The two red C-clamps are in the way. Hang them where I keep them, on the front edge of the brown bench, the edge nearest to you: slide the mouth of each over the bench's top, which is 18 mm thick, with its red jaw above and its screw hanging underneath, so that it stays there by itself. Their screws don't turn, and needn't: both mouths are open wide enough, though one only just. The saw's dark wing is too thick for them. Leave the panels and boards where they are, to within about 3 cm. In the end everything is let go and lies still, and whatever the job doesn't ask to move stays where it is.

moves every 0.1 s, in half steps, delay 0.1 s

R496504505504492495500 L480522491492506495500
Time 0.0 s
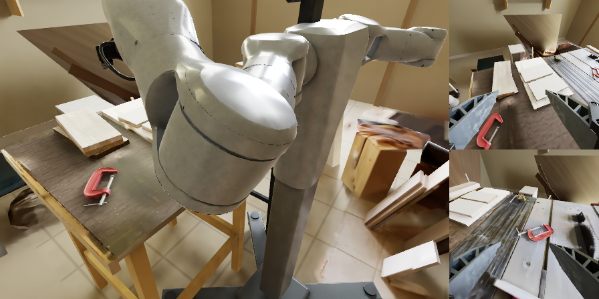C533 R558579538425560528536501593082e656540461 L439544413459558570586500551082e497529301

R494508509510482489500 L461542485486510490500
R490512511513476487500 L454556477480510487500
R489512512512476485500 L459558474475512488500e468472516
R491510508507482488500 L474542481485508491500e480466513
R489508509510480489500 L476546478480508491500
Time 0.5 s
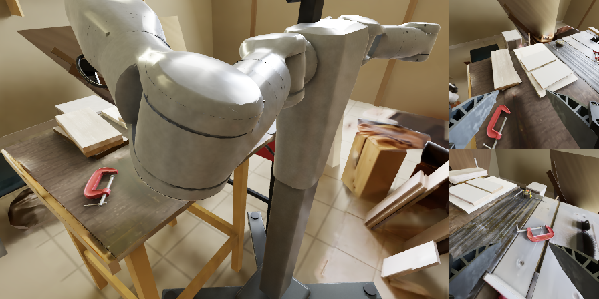C533 R556581540427565522520490598082e654538467 L431555408469571564590500543082e491526303

R490512514512474485500 L473554470473512491500
R490510511510482489500 L480538480481508493500
R490510511510482489500 L482542476478506493500e479462519
R490512511512474485500 L479552468471510492500e471456526
R489508509508482490500 L483542478480506494500
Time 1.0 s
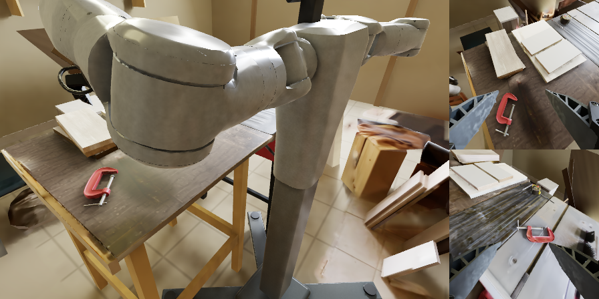C533 R554584542431571514499479598082e650535475 L425565401479584550594503535082e485520307

R489508509510482489500 L486542478478508493494
R492512513513474484500 L480550470471512492494
R489508509508482490500 L484538479481506493500
R489508509507482488500 L486540478480506491495
R492512513512474482500 L479550468471512492495e466470539
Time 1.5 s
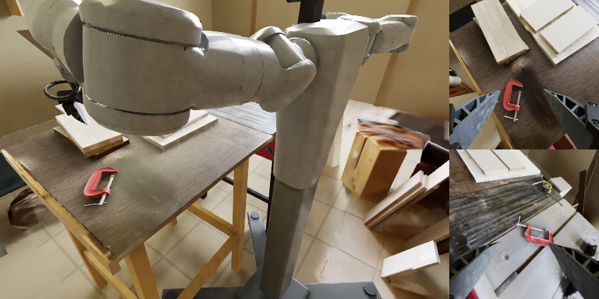C533 R552586545437577509479472594082e645534482 L421575395486593534596505527076e478515314

R487512516514470481500 L478562462467512490495e463454553
R485512514514468481500 L477562458465512490500
R484512515514470481500 L477560458463514491500
R484512515514470481500 L476560459463514491500
R485512514514468481494 L476558459465514490500e462450596
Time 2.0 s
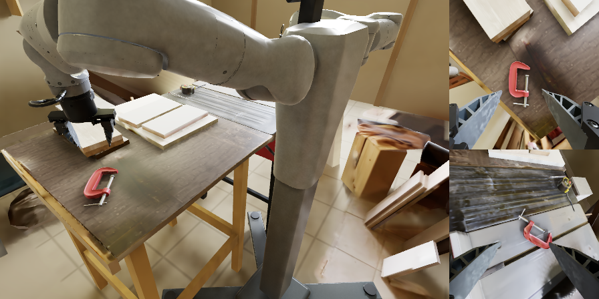C533 R550589549449586505451466580082e637533491 L415589385496600507599503514070e470506327

R487510516514470481494 L477554460466512491500e464460602
R485510517512470482494 L483532470476506496500
R484510515512470482500 L496512491492502498500
R485508517514470481500
R484508515514468481500
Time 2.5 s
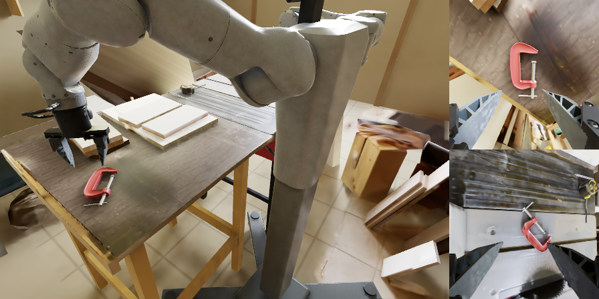C533 R548592553463593504426468559075e628532499 L411597379501599489600500508070e464499342

R484510515514468481495
R484510515513470480495 Le502486513
R487508516513470480500 Le503484515
R485508517514470481500 L498500494
R485510517513470480500
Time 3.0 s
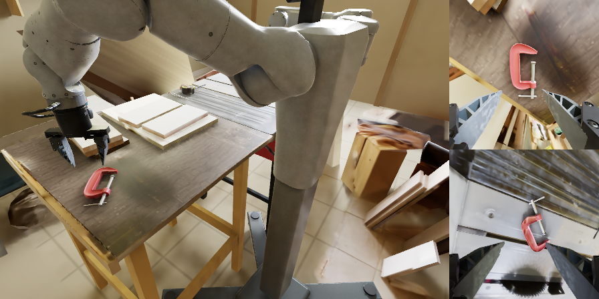C533 R545595557479597508408478532071e618531504 L411597379501599489600500507070e464498344

R487510516511470481500
R489504509507482488500
R491504508505484490500
R493504512508482487500 Le503488515
R490504511508482487500e477482505 Le503486515
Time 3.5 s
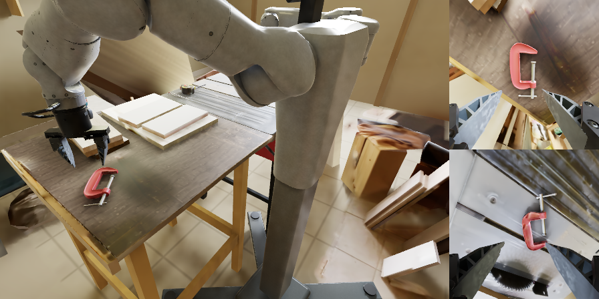C533 R543597561490599513401489511071e611530507 L411597379501599490600500507070e464497344

R494502506505488492500e486480504 L498498497
R494496509506490494500
R493498507506490494500
R493504507505488492500
R494504509505486492500
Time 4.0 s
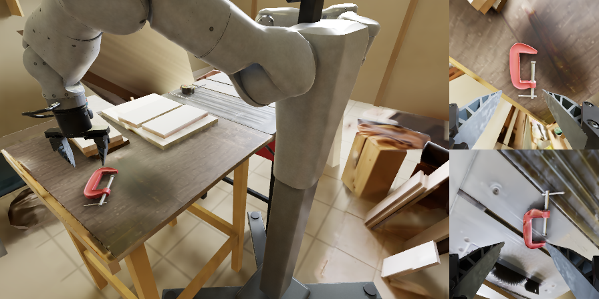C533 R542597562496598517400496499071e607528508 L411597379501599489600500507070e464496345

R494504506505490492500
R497504502 Le500492512
Re497490499 Le502492511
Re500490500
R500496500
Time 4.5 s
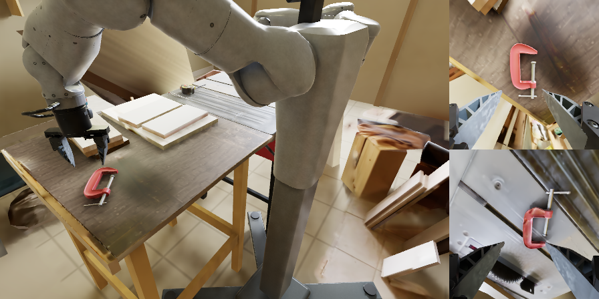C533 R541598563500598519400501493071e605527508 L411597379501599489600500507070e465495346

R498496501
hold
hold
hold
hold
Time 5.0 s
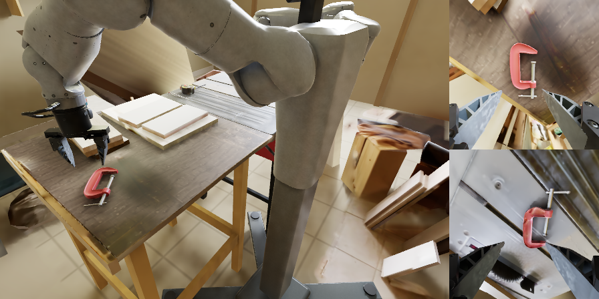C533 R541598563500598519400501493071e605527508 L411597379501599489600500507070e465495347

hold
hold
hold
R496520505498500508474 L490528499500500500473
R494538509496500512474 L483548499500500500473
R505534508497500507485 L490542499499500498485
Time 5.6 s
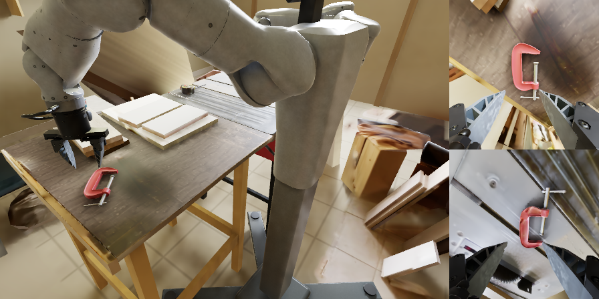C533 R539600564495598518400496493053e605527508 L410600379500599489600501507052e463496348

R505532508499500506500 L492534498
R501534509498500508500 L488534500
R503536508497500507500 L492534498
R504528507498500504500 L493526500
R505524504497500502500 L498512501
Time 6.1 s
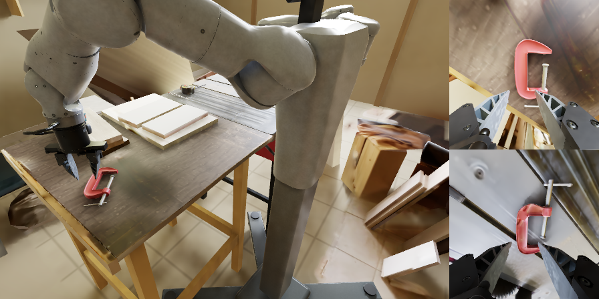C533 R539607566487598517401488493045e606530508 L407609379500599489600500507044e460501350

R502520503498500504500 L501504502
R502518503
R504514502
R504514502498500501500
R501514502
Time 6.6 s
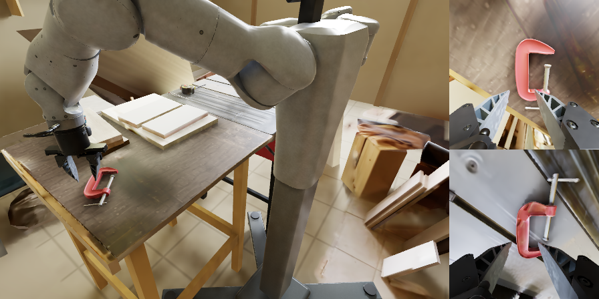C533 R539611567484598515401485493045e606531508 L407610379500599489600500507044e459502351

R501514502499500503500
R500512500
R503508501
R504504499
R503502501
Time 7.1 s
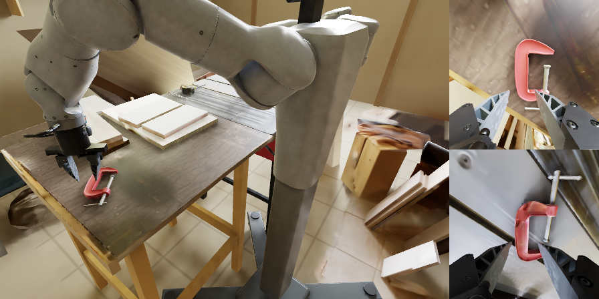C533 R538613568483597515402483493045e605532509 L407610379501599489600500507044e459503351

R503502501
R503502501
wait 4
R502506499497498492500 L500514500
R503512498495496484500 L500528500
R496520498496498491500 L502532499
R494524499 L500528500
R500522500 L500520500
R500516500 L501516497
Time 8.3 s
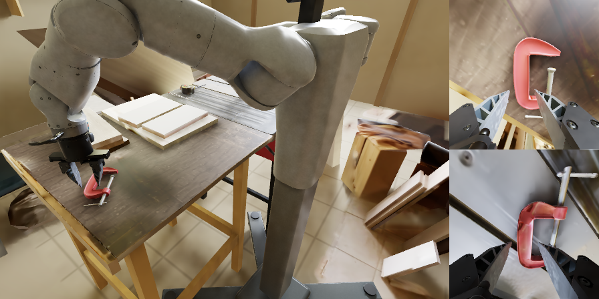C533 R539616568489599513401490492045e601532509 L407615379500599489600500507044e458505351

R499508498500500500460 L499510498500498500460
R499502498500500500460 L500504500500498500460
R493500497498500501468 L500500500500500500470
R488502493497498502477 L499500498500500500476
R490502492498498501477 L499500498500500500476
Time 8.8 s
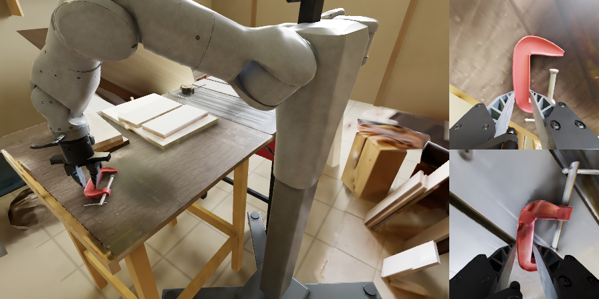C533 R540618568490599513401491492024e601533509 L407617379501599489600500508024e457506352

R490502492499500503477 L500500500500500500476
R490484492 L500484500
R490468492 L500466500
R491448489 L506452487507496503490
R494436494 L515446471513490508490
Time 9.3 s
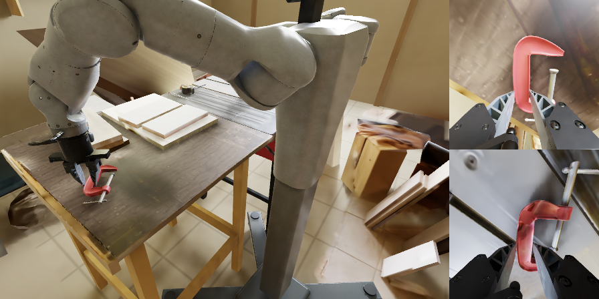C533 R540615567491599512401491492024e602532509 L408613378501599489600500508024e459504349

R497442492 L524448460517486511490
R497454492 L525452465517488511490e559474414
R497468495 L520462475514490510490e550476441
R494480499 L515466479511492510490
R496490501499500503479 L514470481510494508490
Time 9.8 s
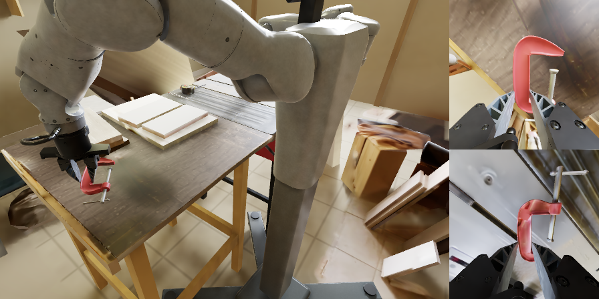C533 R540605565490599512401491492012e605529508 L413603369494600500598506518024e470498332

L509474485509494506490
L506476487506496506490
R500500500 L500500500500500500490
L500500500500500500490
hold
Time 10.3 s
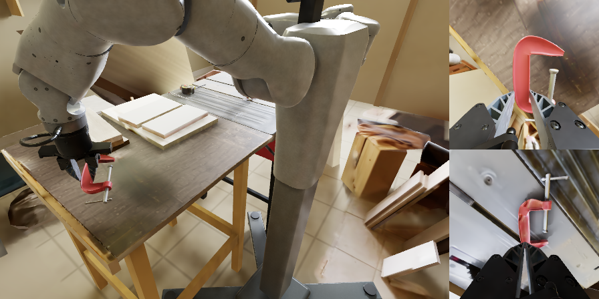C533 R540605565489599512401490492000e605529508 L416600367491600504597508522024e476496326

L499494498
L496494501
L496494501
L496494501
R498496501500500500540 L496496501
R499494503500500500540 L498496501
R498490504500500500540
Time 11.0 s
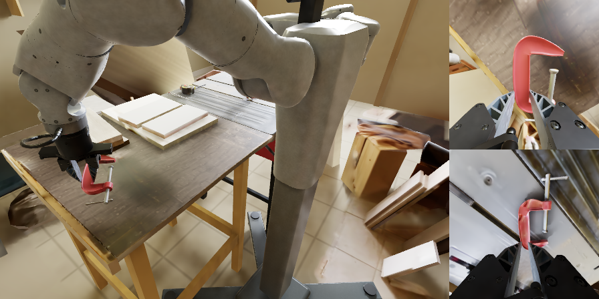C533 R540605565489599512401490492020e606529508 L416600366491600504597508522024e476496326

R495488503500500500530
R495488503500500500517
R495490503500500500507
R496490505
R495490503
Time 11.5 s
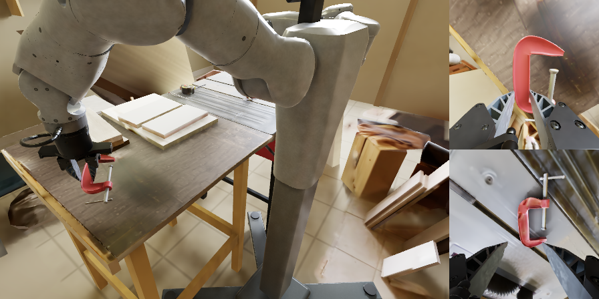C533 R540603566489599512401490492059e605528509 L416600367491599505597508522024e476496326

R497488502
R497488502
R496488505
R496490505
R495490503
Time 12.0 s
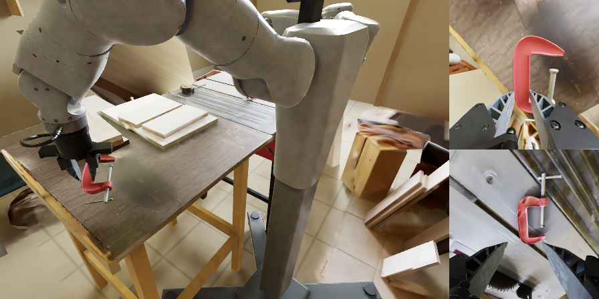C533 R540601567489599512401490492059e604528509 L416600367491599505597508522024e476496326

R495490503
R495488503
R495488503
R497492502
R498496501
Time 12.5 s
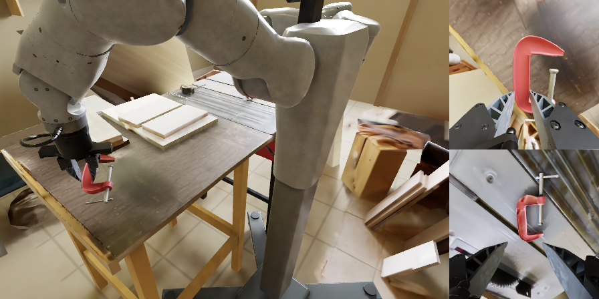C533 R539599567489599512401490492059e603527509 L416600367491599505597508522024e476496326

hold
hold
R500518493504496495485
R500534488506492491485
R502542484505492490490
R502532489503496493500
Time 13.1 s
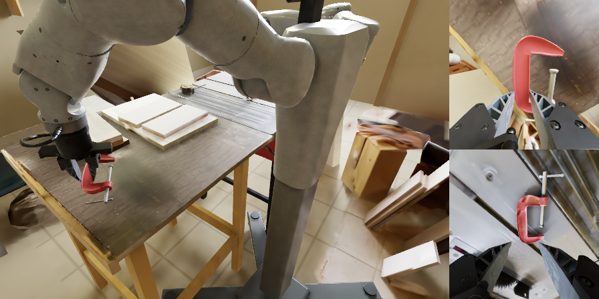C533 R539602567492599515401494489046e603528509 L416600367491599505597508522024e476496326

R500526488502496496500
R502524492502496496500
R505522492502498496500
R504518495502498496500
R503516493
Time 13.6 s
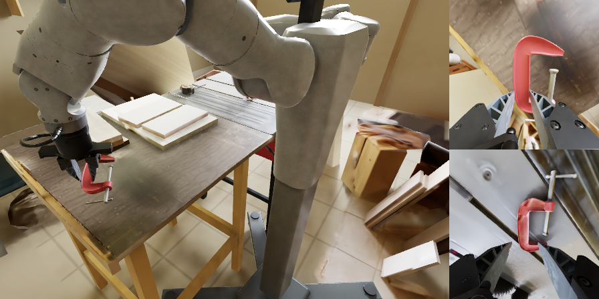C533 R539607565495598517401497486045e603529509 L416600367491599505597508522024e476496326

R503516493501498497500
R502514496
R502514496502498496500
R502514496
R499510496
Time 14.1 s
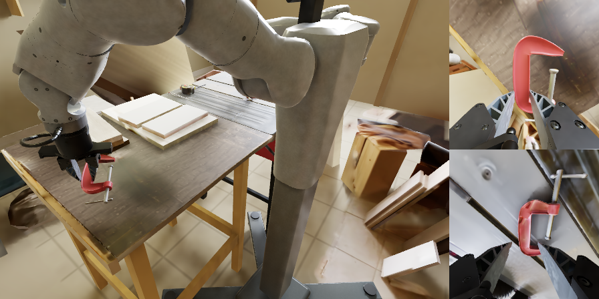C533 R539610564497598519401499485045e603530509 L416600367491599505597508522024e476496326

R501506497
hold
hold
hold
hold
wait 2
